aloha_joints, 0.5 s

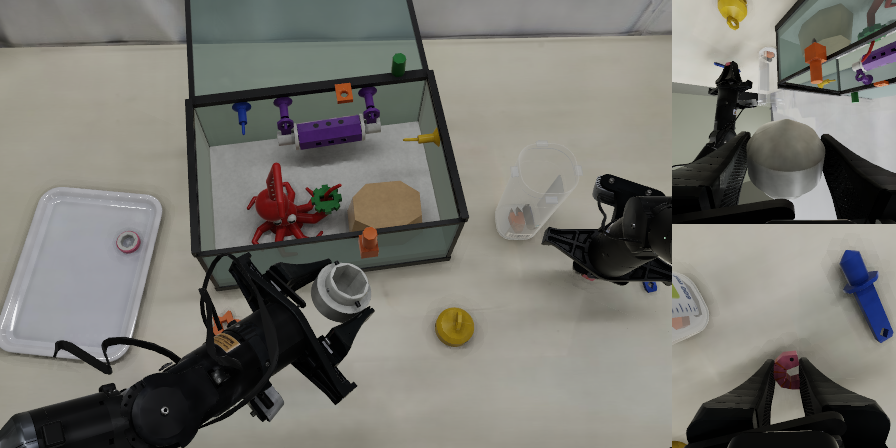R joints -8 98 -42 -5 30 19, 283 -342 47, 13 -4 -99, -39 -92 -1, 20. L joints -68 67 -32 -79 -17 -105, 188 7 254, 58 -67 -46, 78 62 7, 58. Camera 3 4 852, 40 1 -92, -2 -100 -1
[-1.179, 1.162, -0.562, -1.387, -0.305, -1.833, 0.58, -0.147, 1.717, -0.738, -0.080, 0.526, 0.329, 0.20]

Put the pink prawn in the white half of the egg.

[-1.175, 1.141, -0.549, -1.392, -0.293, -1.869, 0.17, -0.148, 1.706, -0.756, -0.070, 0.552, 0.322, 0.00]
